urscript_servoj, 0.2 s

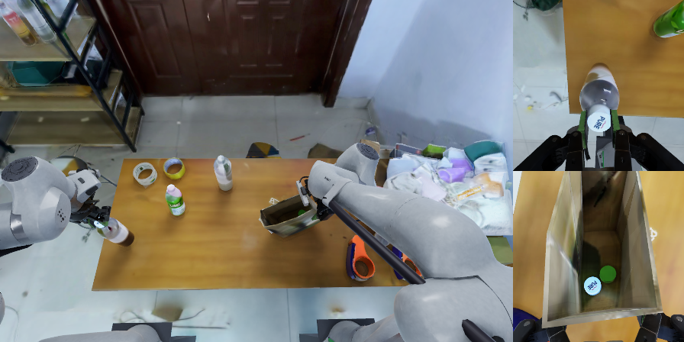R joints 32 -2 -25 -143 24 134 -116, 433 -238 148, -11 31 -95, 96 28 -2, 78. L joints 3 -31 12 -153 7 122 6, 354 449 252, 0 0 -100, 8 -100 0, 31. Camera 64 -24 1108, 48 -2 -88, -2 -100 2
servoj([0.5583, -0.0347, -0.4369, -2.4883, 0.4242, 2.3389, -2.0289]) # right
rq_move(28) # right
servoj([0.0610, -0.5341, 0.2126, -2.6619, 0.1236, 2.1252, 0.1112]) # left
rq_move(166) # left

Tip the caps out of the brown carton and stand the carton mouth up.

servoj([0.5545, -0.1831, -0.3329, -2.5139, 0.0411, 2.3355, -1.6043]) # right
rq_move(80) # right
rq_move(198) # left
